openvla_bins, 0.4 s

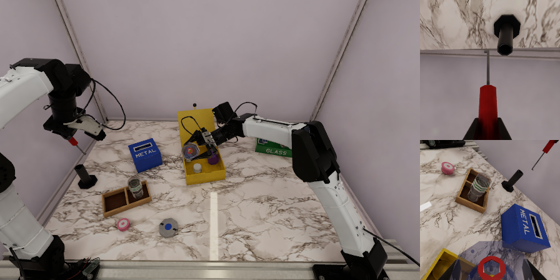R -73 42 728, -89 46 3, -44 -87 22, 61. L -455 -16 631, -42 56 71, -8 76 -65, 18. Camera 643, 2 -76 -65

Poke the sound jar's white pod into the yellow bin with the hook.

128 128 128 128 128 128 53 126 134 134 115 134 142 0
